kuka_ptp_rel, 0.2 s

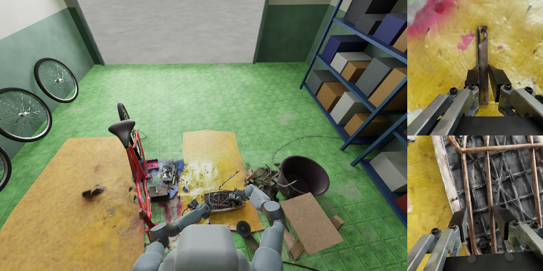R joints -4 62 -80 34 40 10 -46, 530 -210 59, 4 44 -90, 99 -10 0, 38. L joints 28 -82 42 -50 -106 -13 -64, 499 105 14, 32 30 -90, 68 -73 -1, 14. Camera -42 2 1548, 67 0 -74, -1 -100 -1

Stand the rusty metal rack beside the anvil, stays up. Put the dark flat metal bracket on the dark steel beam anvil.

R: PTP_REL {A1 0.01, A2 -0.02, A3 -0.02, A4 0.05, A5 0.00, A6 -0.02, A7 0.04}
R: GRIP(0.0)
L: PTP_REL {A1 -1.24, A2 1.39, A3 -0.54, A4 -2.85, A5 -0.07, A6 -0.57, A7 -3.60}
L: GRIP(0.0)
